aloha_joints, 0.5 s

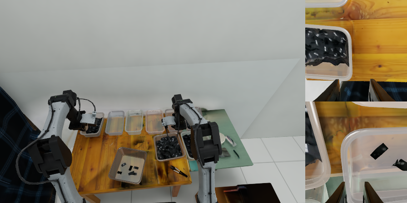R joints 8 123 101 -60 0 -85, 440 -206 67, 13 1 -99, 99 5 13, 21. L joints 10 119 115 -81 5 100, 413 326 160, 10 -6 -99, -99 -1 -10, 32. Camera -88 -58 887, 68 0 -74, -4 -100 -3
[0.179, 2.069, 2.009, -1.416, 0.081, 1.741, 0.32, 0.134, 2.146, 1.755, -1.052, 0.008, -1.490, 0.21]

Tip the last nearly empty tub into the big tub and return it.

[0.179, 2.069, 2.009, -1.416, 0.081, 1.741, 0.33, 0.129, 2.191, 1.714, -0.996, 0.003, -1.495, 0.20]
